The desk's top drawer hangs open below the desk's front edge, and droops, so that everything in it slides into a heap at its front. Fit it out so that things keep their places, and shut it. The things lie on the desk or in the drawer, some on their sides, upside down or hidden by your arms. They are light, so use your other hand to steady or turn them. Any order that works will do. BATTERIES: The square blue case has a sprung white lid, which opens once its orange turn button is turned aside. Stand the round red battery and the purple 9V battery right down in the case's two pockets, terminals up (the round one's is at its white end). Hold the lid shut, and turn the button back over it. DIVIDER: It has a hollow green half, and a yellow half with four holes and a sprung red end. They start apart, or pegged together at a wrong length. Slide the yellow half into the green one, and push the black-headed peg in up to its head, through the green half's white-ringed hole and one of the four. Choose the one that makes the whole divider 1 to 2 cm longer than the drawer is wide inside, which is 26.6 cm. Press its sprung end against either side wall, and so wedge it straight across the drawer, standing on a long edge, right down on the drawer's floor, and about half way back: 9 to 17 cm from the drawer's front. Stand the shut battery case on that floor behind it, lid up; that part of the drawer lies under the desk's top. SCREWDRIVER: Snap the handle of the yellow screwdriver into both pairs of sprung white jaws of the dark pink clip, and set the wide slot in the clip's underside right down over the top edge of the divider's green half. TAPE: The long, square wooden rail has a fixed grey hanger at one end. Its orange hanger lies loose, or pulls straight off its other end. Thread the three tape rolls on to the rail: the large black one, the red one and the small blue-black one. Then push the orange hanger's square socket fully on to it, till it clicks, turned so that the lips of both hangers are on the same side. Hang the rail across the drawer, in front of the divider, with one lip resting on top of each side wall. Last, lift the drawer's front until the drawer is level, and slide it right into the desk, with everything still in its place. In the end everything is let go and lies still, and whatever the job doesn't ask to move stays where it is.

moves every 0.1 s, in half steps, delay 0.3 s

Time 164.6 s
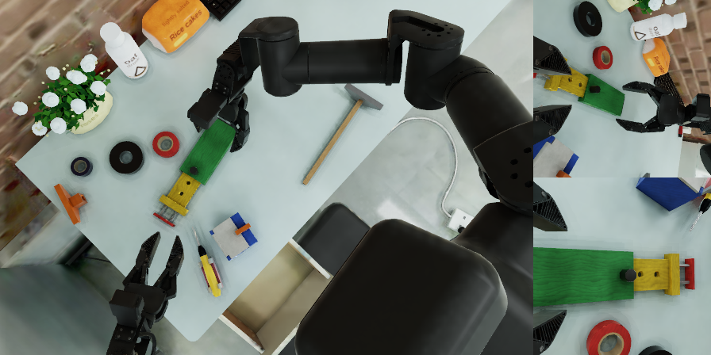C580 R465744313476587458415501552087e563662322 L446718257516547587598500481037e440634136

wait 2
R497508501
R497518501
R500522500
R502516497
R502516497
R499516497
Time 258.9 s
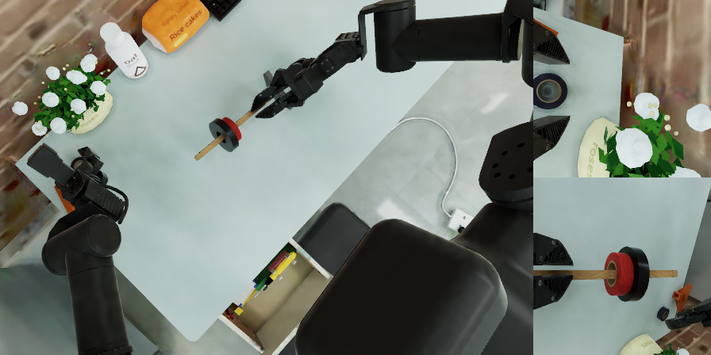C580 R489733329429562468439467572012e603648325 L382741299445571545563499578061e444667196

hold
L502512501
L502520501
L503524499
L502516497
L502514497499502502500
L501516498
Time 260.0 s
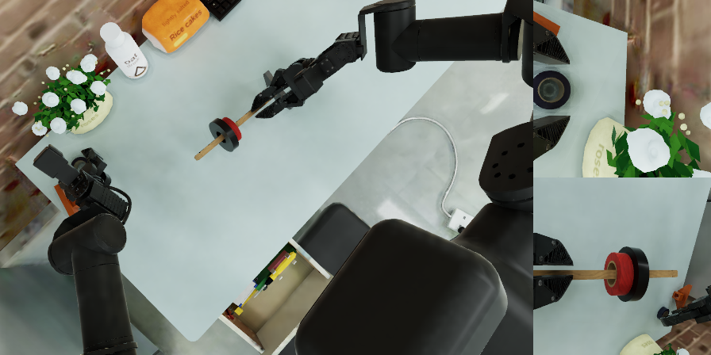C580 R489733329429562468439467572012e603648325 L382745300445570545564500577061e445668198

L501504498498500499460
L500500500501500498460
L500500500501500498460
L500500500500500500460
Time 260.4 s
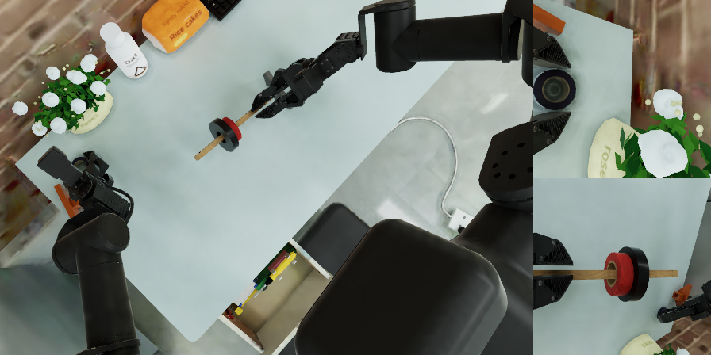C580 R489733329429562468439467572012e603648325 L383748300446571545564500577049e446669199

L498500499500500500460
hold
hold
hold
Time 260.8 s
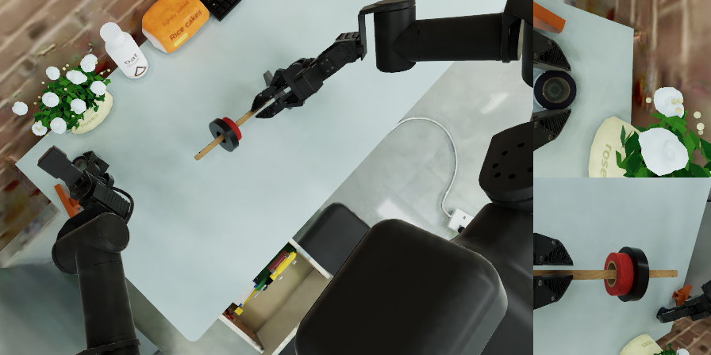C580 R489733329429562468439467572012e603648325 L383748300446571545564500577046e446668198

hold
L499470497
L499440497
L519430500510498492490
L540438500518498483490
L559462491523498477490
L567478489524498475490
L571486487525498473490
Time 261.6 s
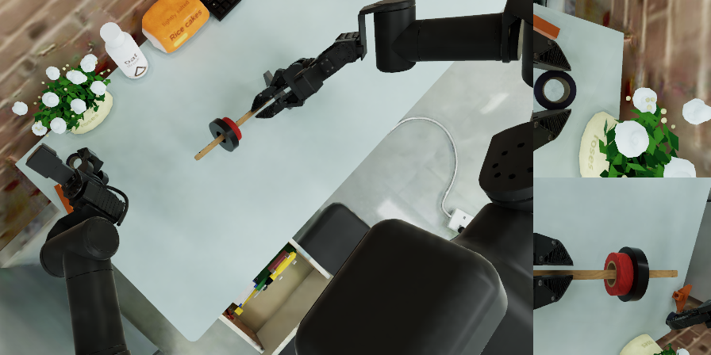C580 R489733329429562468439467572012e603648325 L385738300449572548564494577046e443667193

L571484490526498472490
L570484488526496472490e533528443
L570484488525496473490e537528448
L573486488526498472490
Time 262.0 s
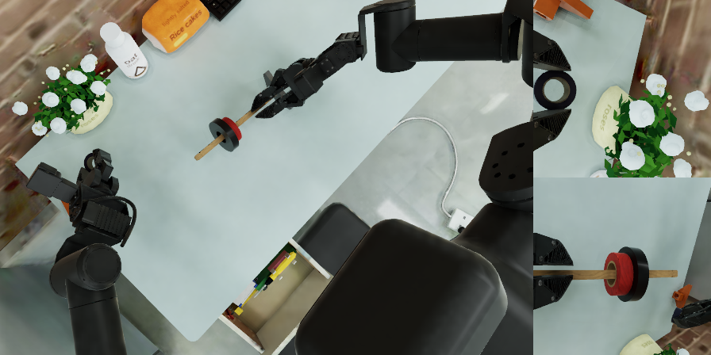C580 R489733329429562468439467572012e603648325 L399732299462570560559469574046e445671180

L569484486525498473490
L568486485525496473490
L571486487526496472490
L572486485526498472490
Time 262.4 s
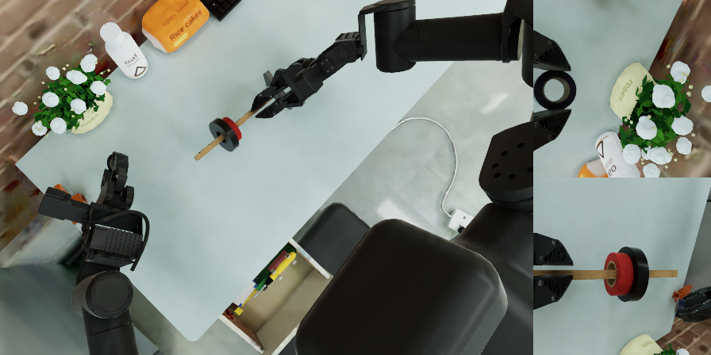C580 R489733329429562468439467572012e603648325 L413728297474564572549445567046e451675170

L571484487525498473490
L569486486523496472490
L571486487524496470490
L568488487523498472490e554516469
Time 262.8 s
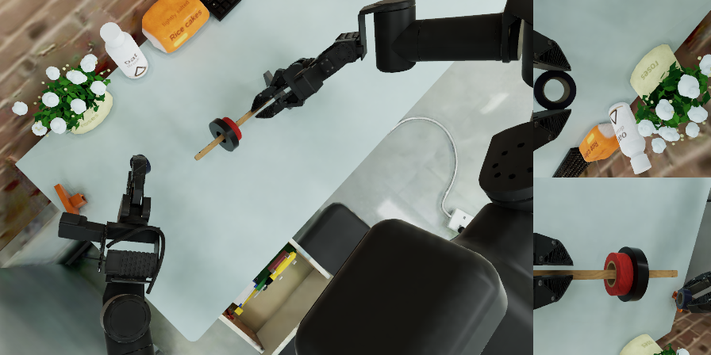C580 R489733329429562468439467572012e603648325 L427724295484553583535424555046e458678161

L560490489520498477490e551516474
L544492491514498483490
L535496497510498488490
L528498504508498491490
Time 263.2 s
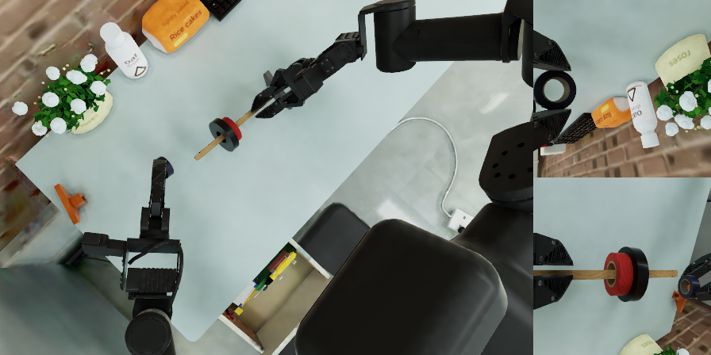C580 R489733329429562468439467572012e603648325 L440720294492540591519411541046e467681154

L527500506505498492490
L523500505504500493490
L521500504505500496490
L517500504503500495490
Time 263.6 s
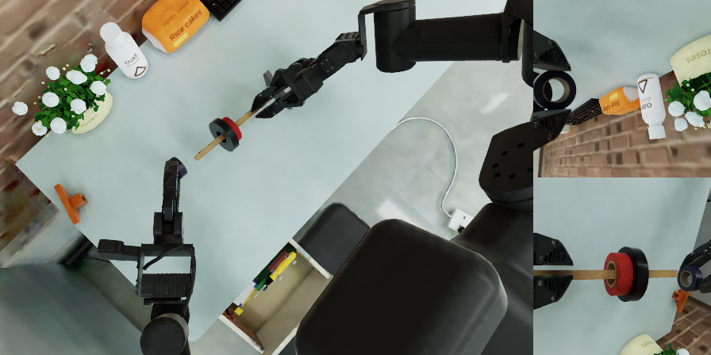C580 R489733329429562468439467572012e603648325 L447719294494534594511407535046e472682152

L518504502
L517502504503500495490
L517502504
L509502501
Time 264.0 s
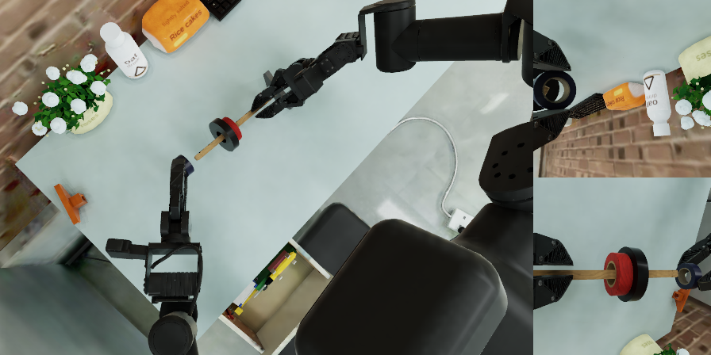C580 R489733329429562468439467572012e603648325 L450719295495532595508406532046e474683152

hold
hold
hold
hold
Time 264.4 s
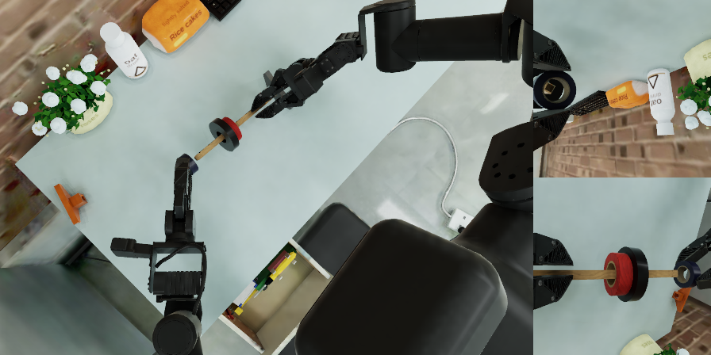C580 R489733329429562468439467572012e603648325 L452719295495530595506405531046e476684153

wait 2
L516508515
L530516531
L540518541
L534514536
L528512530
L522512524
L517508521
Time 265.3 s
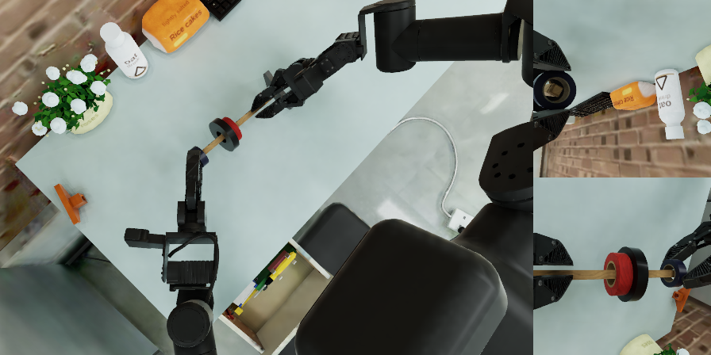C580 R489733329429562468439467572012e603648325 L458721301495530595506405531046e479686157

L514506519
L510504514
L509504511
L509506511
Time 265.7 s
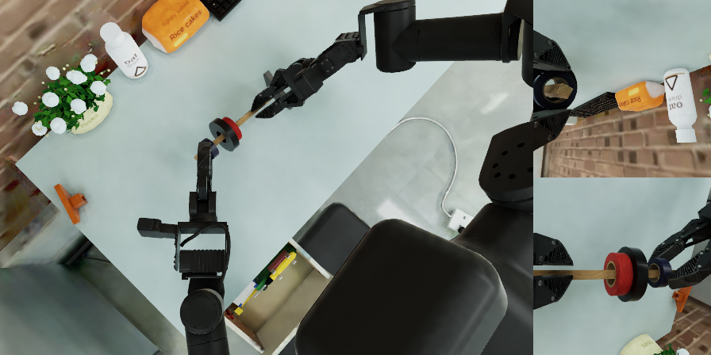C580 R489733329429562468439467572012e603648325 L463724305495530595506405531046e481688162

L508506513
L508504513
L504500508
L501500503501502498516
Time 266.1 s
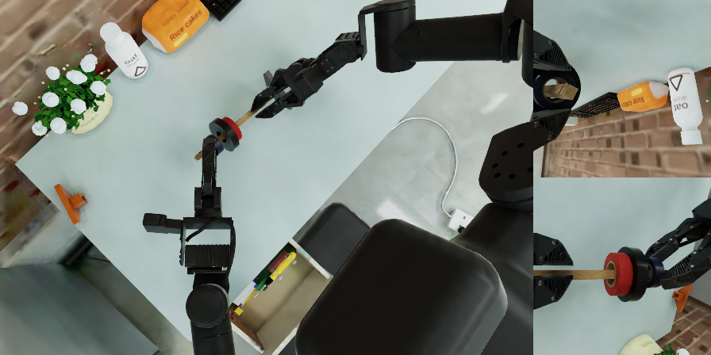C580 R489733329429562468439467572012e603648325 L465725308495531595506405531046e483689164

L497500501501502498516
L497500501500500500514
L497498501500500500506
hold
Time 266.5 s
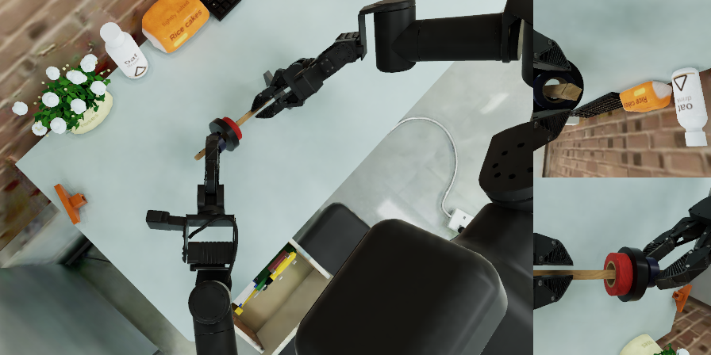C580 R489733329429562468439467572012e603648325 L466725309496530595506405530051e483690165

hold
hold
hold
hold
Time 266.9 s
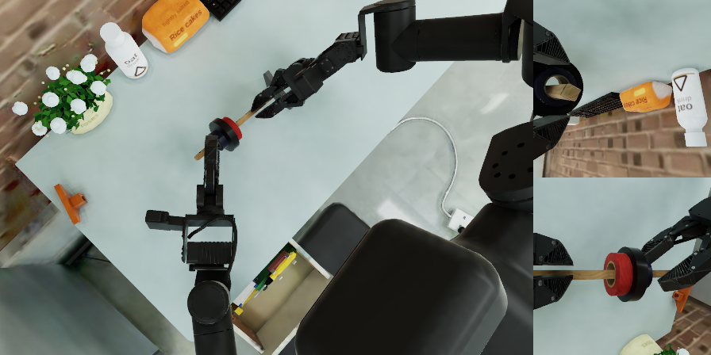C580 R489733329429562468439467572012e603648325 L466725309496530595505405530060e483689164

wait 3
L485492476493496500500
L470484451487492498500
L461480439487490498500
L479488460492494497500
L474492464489494498500
L461492453482490495500
L449488447481488497500
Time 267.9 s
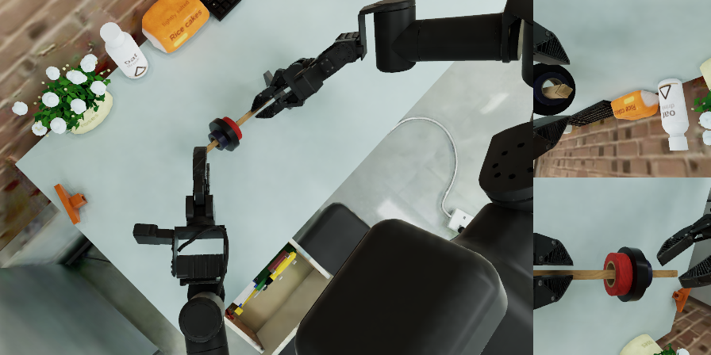C580 R489733329429562468439467572012e603648325 L460722300492538592503408538060e481687158

L444494458479488496500
L435506467474486495500e493502510
L447500482482488498500e498506518
L446502491483488496500
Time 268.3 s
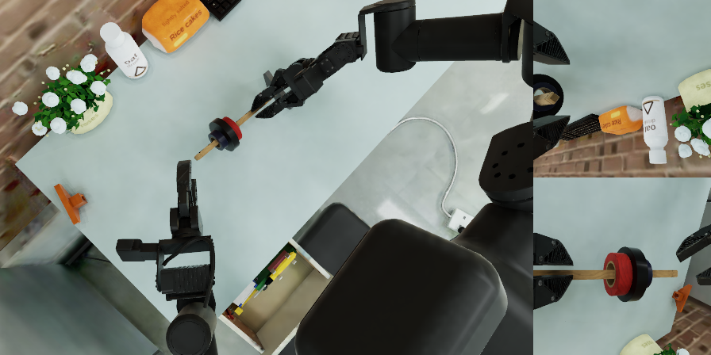C580 R489733329429562468439467572012e603648325 L452721291488550586497414550061e480685154

L436514492476486493500
L445508497481488497500
L446508498482488498483
L438518493476486496483
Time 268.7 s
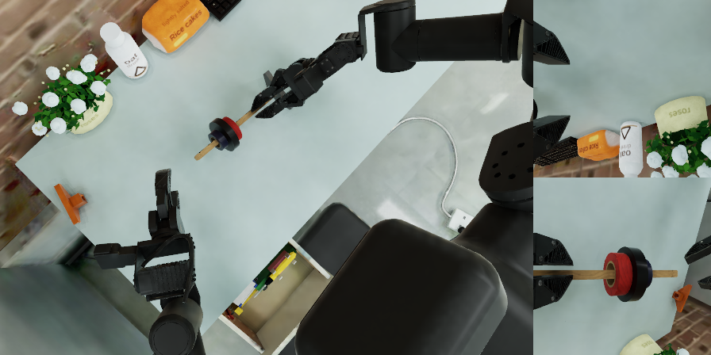C580 R489733329429562468439467572012e603648325 L441723286483564575490424564061e477686157

L447510496482488495487
L448508499482488495495
L438516493474486495500
L448508499482490498500
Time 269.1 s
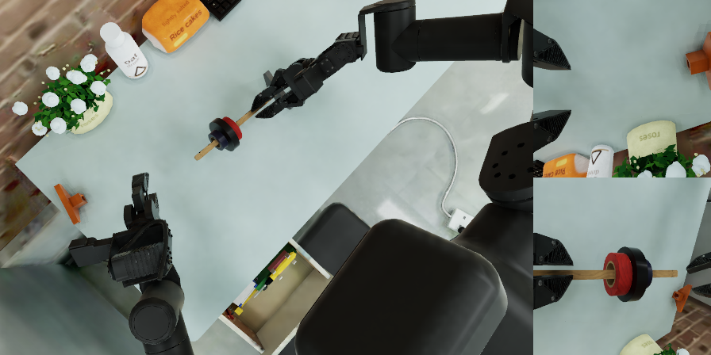C580 R489733329429562468439467572012e603648325 L429726285479576562481435574047e472686165

L446510498482490498500
L439520491474486495500
L447510496481488497500
L448508499481488497500
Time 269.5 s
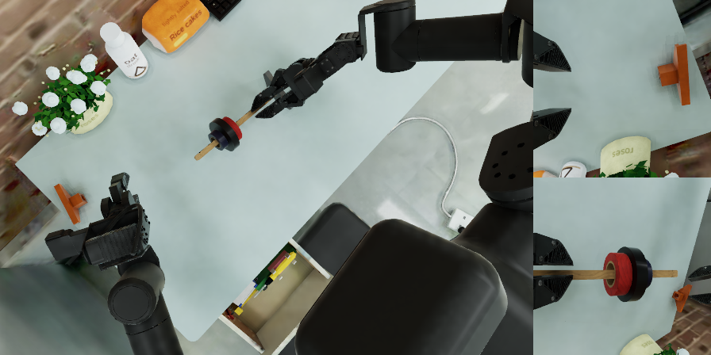C580 R489733329429562468439467572012e603648325 L419729283477585548473447581044e466685174

L439518494474486495500
L449510498481490497500
L449510498482490498500e457466544
L448516492479488496500e455458547
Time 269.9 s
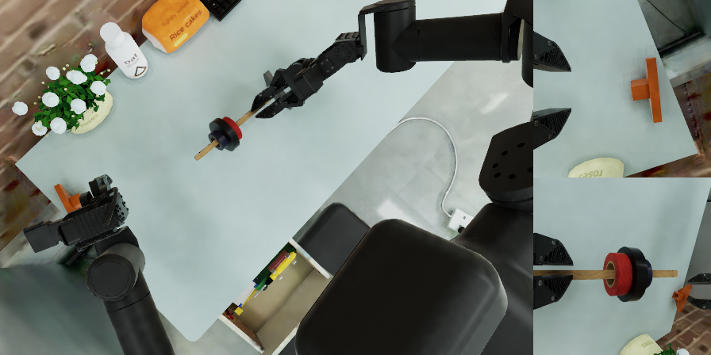C580 R489733329429562468439467572012e603648325 L408733281476592530464463586044e460682184

L445510493478488497500
L468504498488494500500
L478504500491496499500
L477510495489494498500
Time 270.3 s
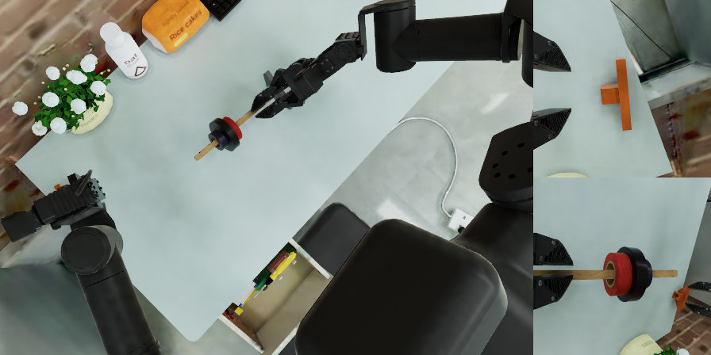C580 R489733329429562468439467572012e603648325 L397736279477596515456477587044e453676194

L475506498489494498500e475468527
L479504498491496499500e474468521
L476502496492498502500
L484504499493498500500
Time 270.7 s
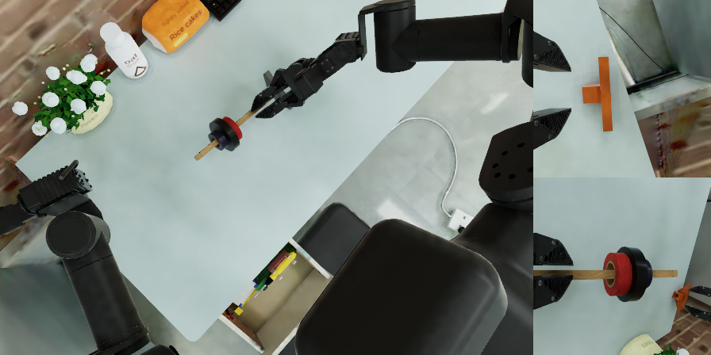C580 R489733329429562468439467572012e603648325 L392737279479598507452484586044e450671201

L488504500494496498500
L487504501496496499500
L487504498496498499500
L493502500e488484507
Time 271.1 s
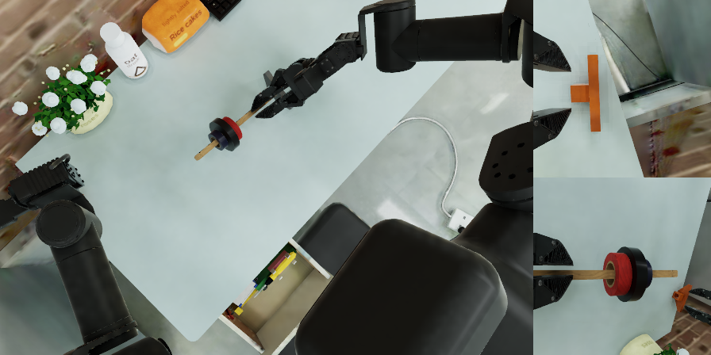C580 R489733329429562468439467572012e603648325 L388738278479598501450489586044e447666205

Le490488501
L497500498
hold
hold
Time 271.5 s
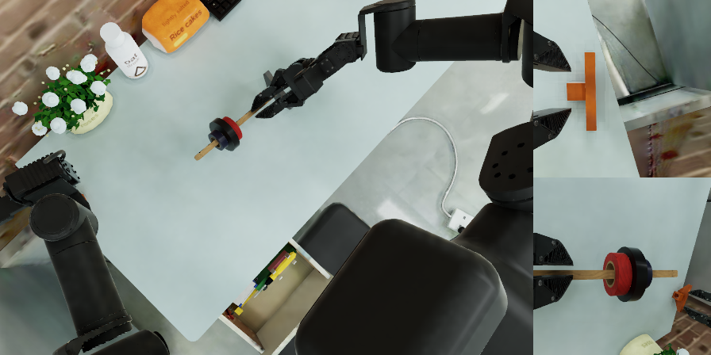C580 R489733329429562468439467572012e603648325 L387738278481598498449491585044e445664208

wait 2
L497516501
L493530500
L494532498
L494524501
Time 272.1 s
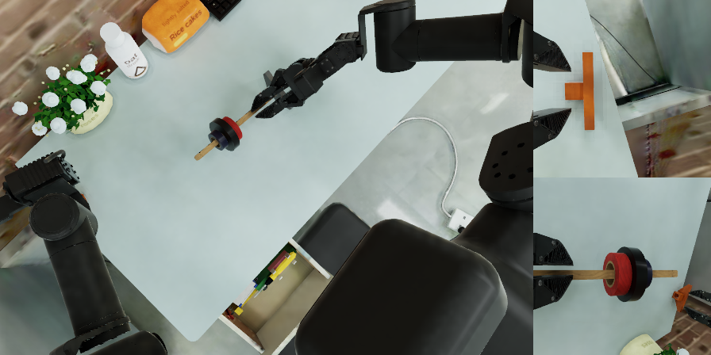C580 R489733329429562468439467572012e603648325 L386738278480598498449491585044e445663208

L496520502
L499512502
L499510502
L499510502e493488507
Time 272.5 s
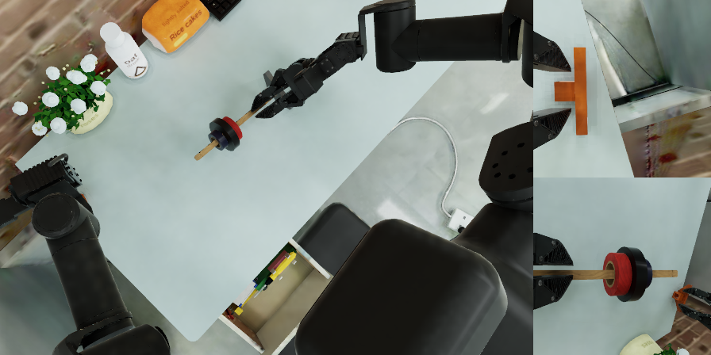C580 R489733329429562468439467572012e603648325 L385744278480598498449491585044e446662210

L499512502e495486508
L491512496
L494512498
L499506502500500500460
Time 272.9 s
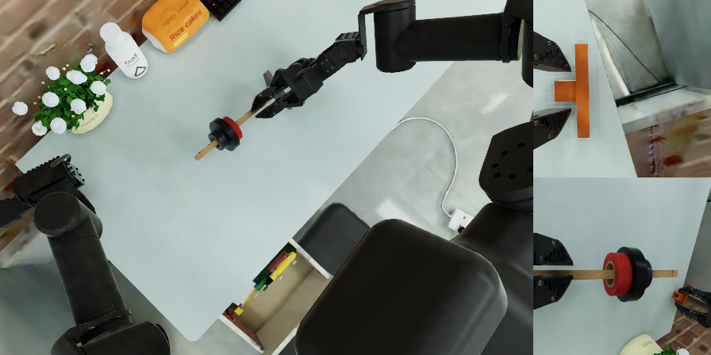C580 R489733329429562468439467572012e603648325 L385747278481598499449491585044e446661212

L499500502500500500460
L501498503500500500466
L501500503500500500477
L501500503500500500477
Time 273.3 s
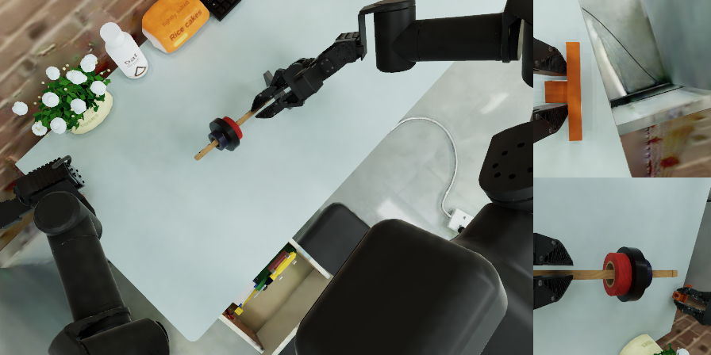C580 R489733329429562468439467572012e603648325 L384749278480598498449491585029e446660213

L499500502500500500477
hold
hold
hold
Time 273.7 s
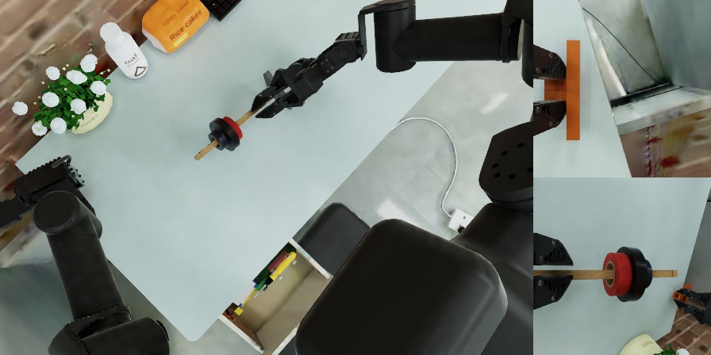C580 R489733329429562468439467572012e603648325 L384749278480598498448491585024e446660214

hold
R485500483508508503490 L502470501
R469498463514518504490 L503442502
R466494442514518504490 L521438504510504507490
R469494441512518503490 L543448507517506514490
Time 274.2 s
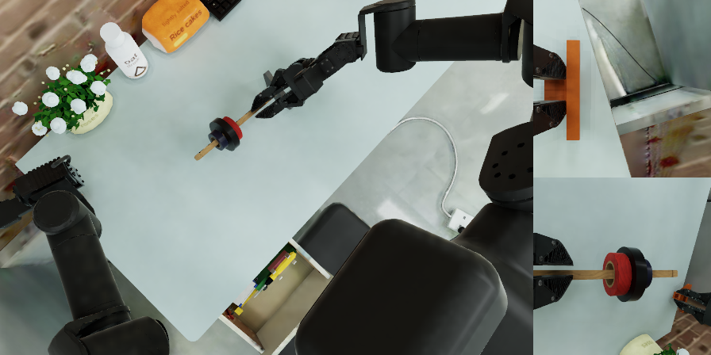C580 R488733329428562470440466573012e603647325 L384748278480598497448492585024e446660212

R480496461508510503490 L542474501513506509490
R479498460508510503490 L552482505515506510490
R474498464512516503490 L557476504519506515490
R475494455508510503490 L555486503517508511490e505520438
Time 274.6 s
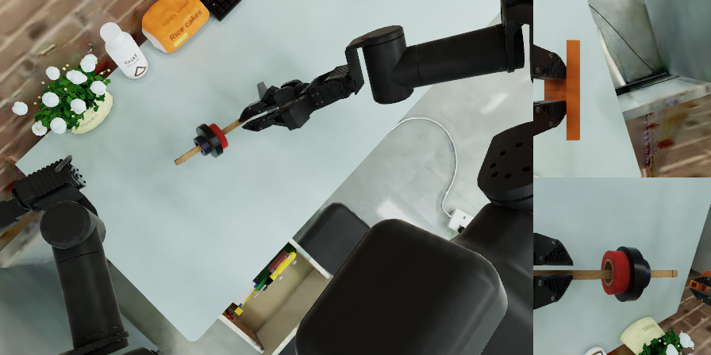C580 R482732322423562487452457576012e605647324 L389737279474597505451483586024e444665200

R474496456508512503490 L557484501517508511490e504514443
R470496459512516503490 L558474502521508516490
R473494454507510504490 L557484504517508511490
R474494456507510504490 L558488500517506511490
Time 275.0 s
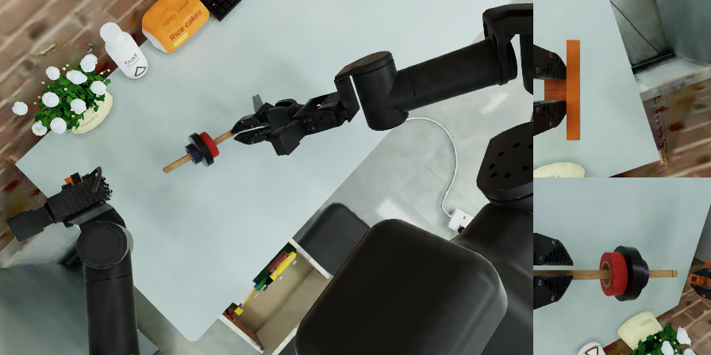C580 R477731316421562500460450577012e604651323 L398732280466592518457468584024e446671188

R474498466509514504490 L555480503519506515490
R474496456507512504490 L558486502515506510490
R486498474503506502490e485532478 L547492505510504507490
R494498487e498516489 L537494505507504504490
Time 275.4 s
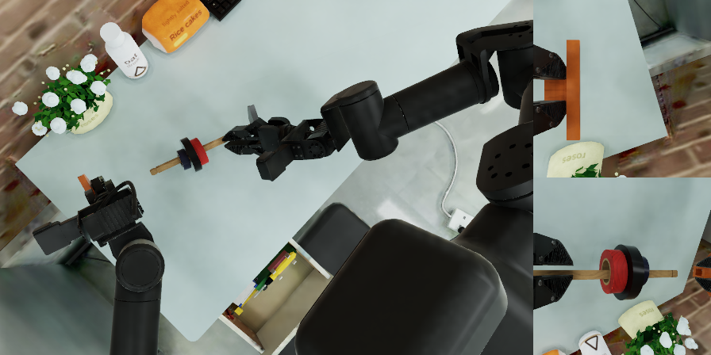C580 R472731310421559513470443577012e599658320 L408727282458585532465452580024e449674179

L533500505505504503490
L526498505505502503490
L521498504
L518498505503500502490
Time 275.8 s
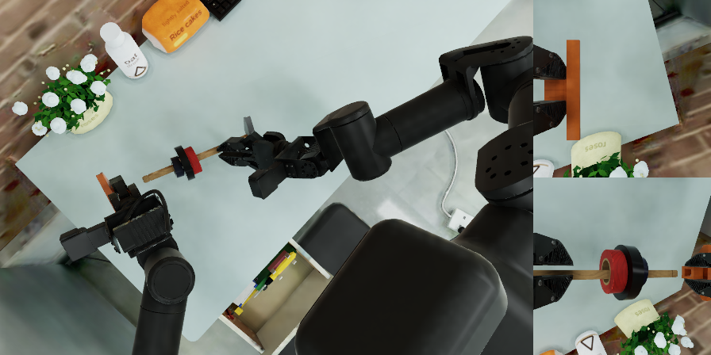C580 R470731306421558517473441577012e596664317 L417725283454580539470445578024e453677176

L515498503
L518500502503502502490
L517498504
L513500502
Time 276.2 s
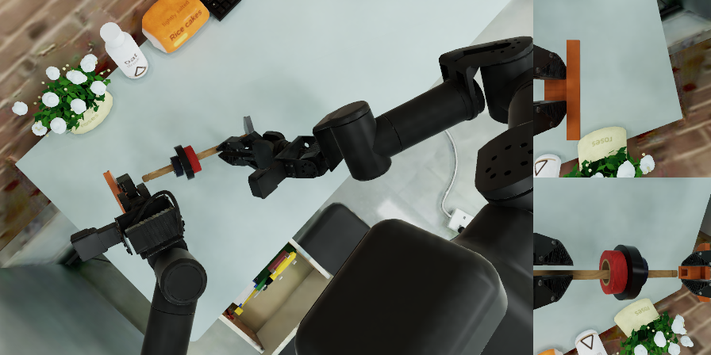C580 R470730306421558517474441576012e596664317 L420724284453578541472442577024e454678175

L507500500
hold
hold
hold
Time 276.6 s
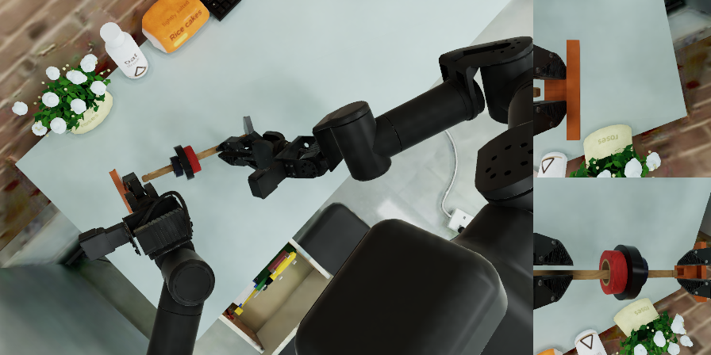C580 R470730306420558517474441576012e596664317 L423724284453577543473441576024e455679175

hold
hold
hold
hold
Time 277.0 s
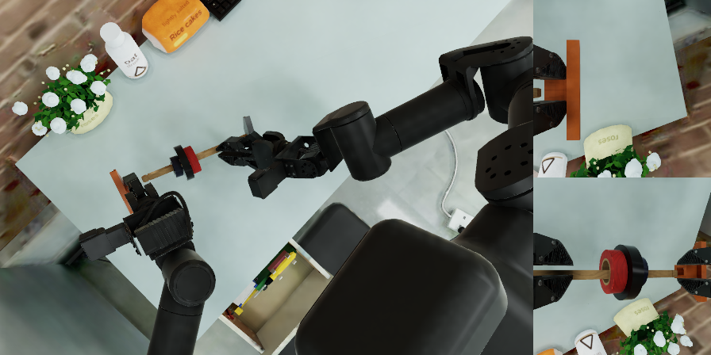C580 R470730306420558517474441576012e596664317 L423724284453577543473441576024e455679175

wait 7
L505498503
L509496508
L514498512
L514500512
L515502510
L518504509
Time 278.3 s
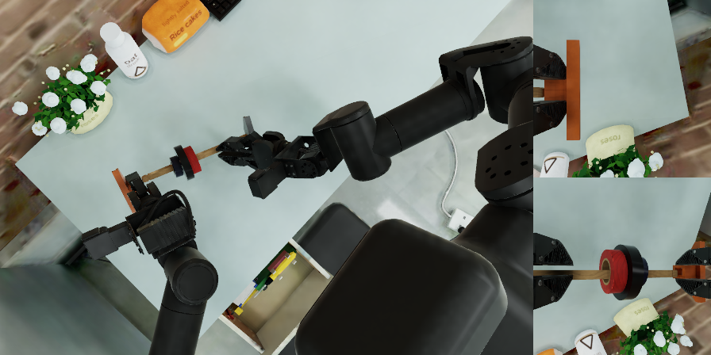C580 R470730306420558517474441576012e596664317 L425724285453577543473441576024e456680176

L523504513
L527504513
L516504508
L518504509
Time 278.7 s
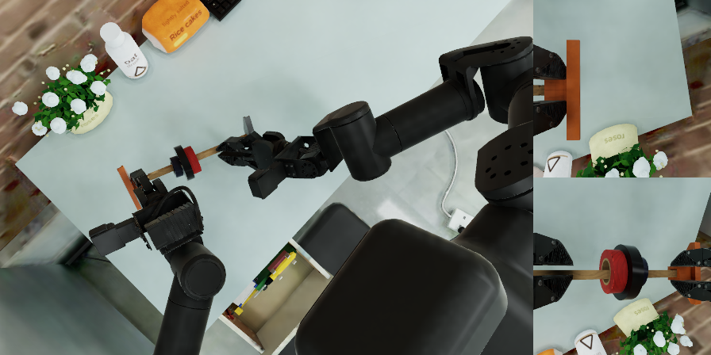C580 R470730306420558517474441576012e596664317 L428724287452577543473441576024e458681178

L521504509
L521504509
L526504512
R498498496 L527506513
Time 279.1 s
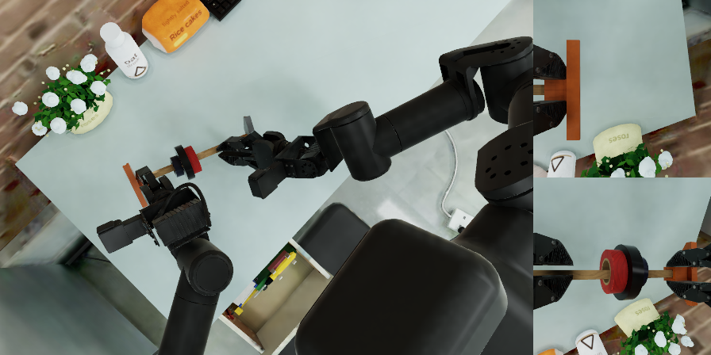C580 R470731306421558518474441576012e596664317 L429724288451577542472441576024e459682180

R496496495 L527506513
R496494492 L527504510
R494494491 L525504509501506498490
R496494492 L514502504
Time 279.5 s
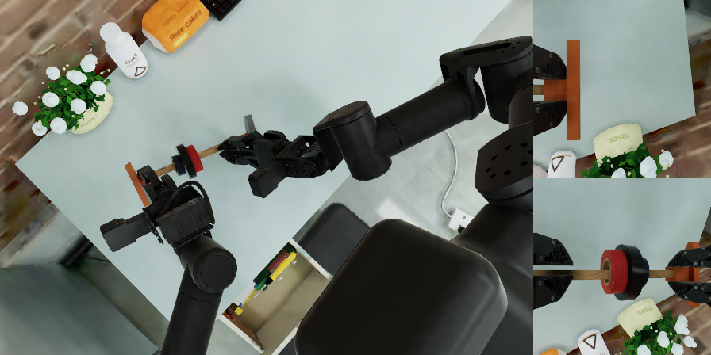C580 R470731307421559518474441576012e597664317 L430725288451576542472441576024e460682181

R496494492 L514502504
R494494494 L513504506
R494496494 L514504507
R496496492 L514504507
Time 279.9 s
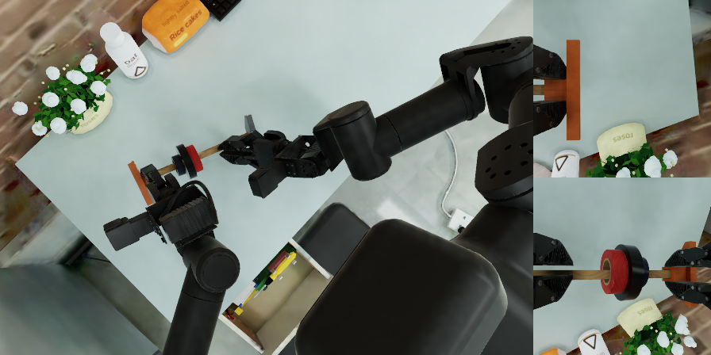C580 R470731307421559518474441576012e597664317 L432725289451576542473440576024e460682181

R496494492 L514502504
R496494492 L514502504
R496494492 L513502506
R494494494 L513504506
R494494494 L514504504
R496494492 L516502505
R496494492 L518506509
R494494494 L523508513501506496490
R496494492 L521508512501506496490
R494494491 L519506508499506497490
R492492490 L519504508
R492492490 L519504508
R492492490 L519504508
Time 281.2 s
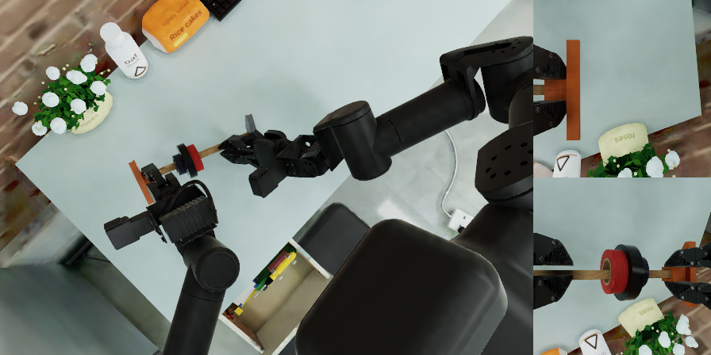C580 R471731307421559519474441576012e597664317 L432725290452576543473440575024e460683181

R492492490 L519504508
R492492490 L519504508
R492492490 L519504508
R492492490 L519504508
R492492490 L519504508
R492492490 L519504508
R492492490 L519504508
R492492490 L519504508
R492492490 L519504508497504501490
R492492490 L519504508496504502490
R492492490 L519504508499508497490
R492492490 L514504507503510492490
R492492490 L514502507501506496490
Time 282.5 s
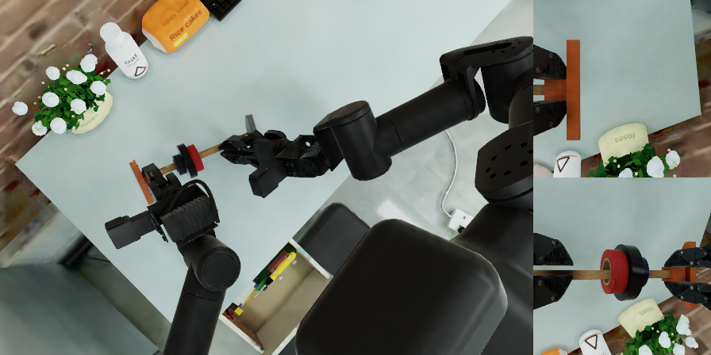C580 R471732307421559519473441576012e597664317 L433725290451576542474441576024e460683182

R492492490 L514500504
R492492490 L516502505
R494492491 L514502507
R494492491 L514502507
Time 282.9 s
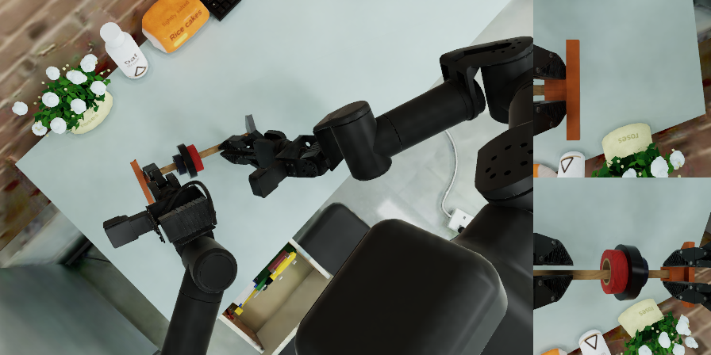C580 R471732307421559518473441576012e597664317 L433726290453577543474441577024e460682181

R492492490 L516502505
R494492491 L516502505
R494492491 L514502507
R494492491 L514502507
R494492491 L516502505
R494492491 L516502505
R492492490 L514502507
R494492491 L514502507
R494492491 L516502505
R494492491 L516502505
R494492491 L509502504500502500516
R492492490 L504500501500502500516
R494492491 L504502501500502500514
R501502503 L498502499500500500506
R502502504
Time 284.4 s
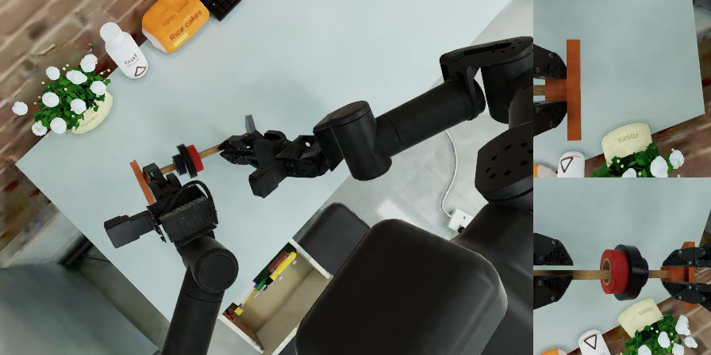C580 R470731306421558518474441576012e597664317 L433725290453577544475441577029e460682181

R502502504
R501502506
R501502506
R501502506
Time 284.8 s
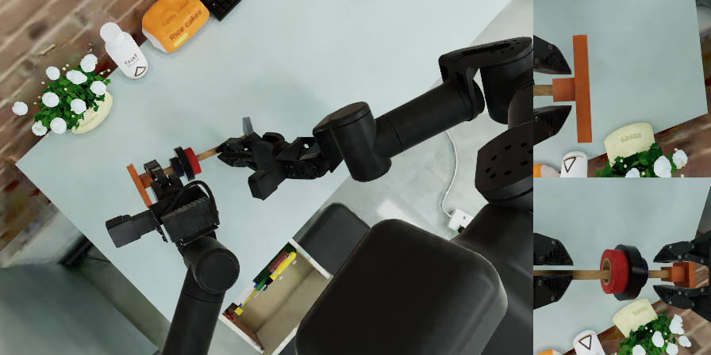C580 R469730305420558517474441577012e596664317 L434726290453577544475441577038e460682181

R502504504
R502504504
R502502504
R502502504
R502502504
R502502504
R502502504
R502502504 L513476487
L526452474
L536440471
L524466482
L520468477500504500500
L521456461
L525446459499504502500
